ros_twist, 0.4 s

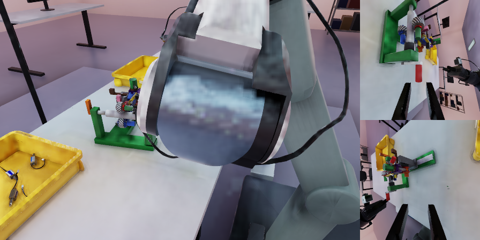R 287 -173 204, 25 56 -79, 0 -81 -58, 36. L 193 115 165, 63 -64 -44, 10 -49 87, 27. Camera -87 676 538, 33 -77 -54, -92 -39 -1

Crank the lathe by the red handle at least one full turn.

right_twist: {linear: {x: -0.001, y: 0.000, z: 0.000}, angular: {x: 0.00, y: 0.00, z: 0.00}}
right_gripper: {position: 0.036}
left_twist: {linear: {x: 0.015, y: -0.012, z: -0.011}, angular: {x: 0.03, y: -0.01, z: 0.02}}
left_gripper: {position: 0.028}
